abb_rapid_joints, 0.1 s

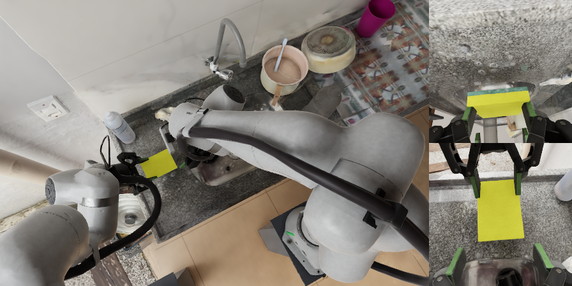R joints 51 5 -24 -144 72 145 -123, 408 -13 119, 0 59 -81, 100 0 0, 91. L joints 6 7 -23 -148 -75 146 -36, 410 88 90, 4 -62 -78, 100 0 6, 65. Camera 124 -13 1104, 25 -13 -96, -45 -89 0
T_ROB_R: MoveAbsJ [51.0,5.0,-23.6,-144.1,72.1,144.7,-123.1], vmax, fine, tool0;
T_ROB_R: g_MoveTo 90.5;
T_ROB_L: MoveAbsJ [5.5,6.7,-22.8,-148.3,-74.8,145.6,-36.4], vmax, fine, tool0;
T_ROB_L: g_MoveTo 65.0;

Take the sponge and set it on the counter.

T_ROB_R: MoveAbsJ [51.3,10.7,-22.0,-141.0,76.7,144.7,-126.6], vmax, fine, tool0;
T_ROB_R: g_MoveTo 90.8;
T_ROB_L: g_MoveTo 25.3;
